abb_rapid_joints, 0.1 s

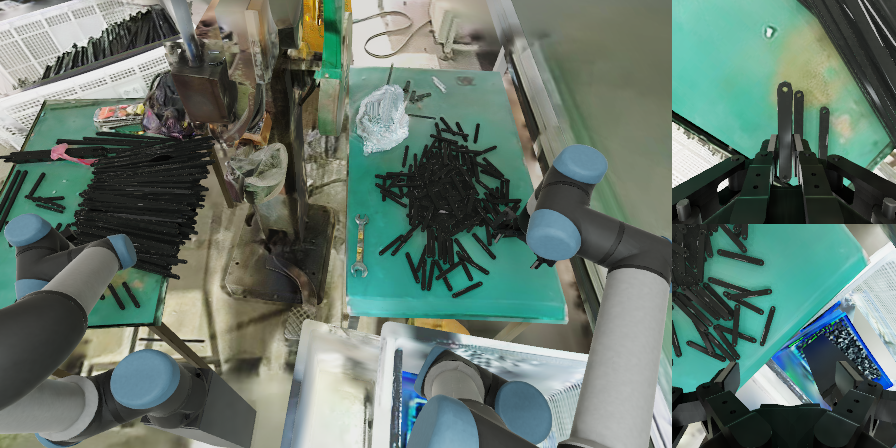R joints -205 -118 117 -88 -91 17, 318 -386 313, -3 -1 -100, -66 -75 2, 85. L joints -152 -97 139 -132 -90 -17, 240 661 92, 0 0 -100, 70 -71 0, 13. Camera -148 -15 1101, 54 4 -84, 9 -100 1
T_ROB_R: MoveAbsJ [-204.7,-117.5,116.9,-87.9,-90.9,17.0], vmax, fine, tool0;
T_ROB_R: g_MoveTo 84.9;
T_ROB_L: MoveAbsJ [-152.3,-96.7,139.1,-132.4,-89.9,-17.0], vmax, fine, tool0;
T_ROB_L: g_MoveTo 12.7;

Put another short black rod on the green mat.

T_ROB_L: MoveAbsJ [-149.1,-86.7,141.5,-144.7,-89.8,-13.9], vmax, fine, tool0;
T_ROB_L: g_MoveTo 0.0;
